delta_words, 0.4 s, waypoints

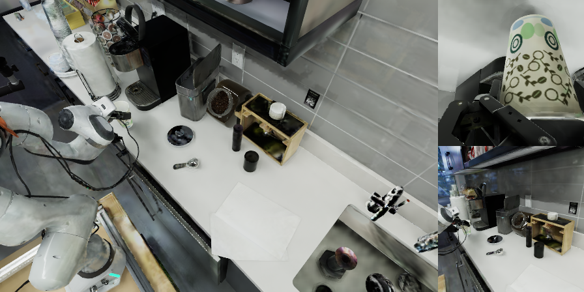R -452 844 789, 16 68 71, -98 1 20, 82. Camera 956, 0 81 58, 100 0 0

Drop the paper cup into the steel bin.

R left 3 up 10 near 8 tipnear 2 tipleft 1 open 1
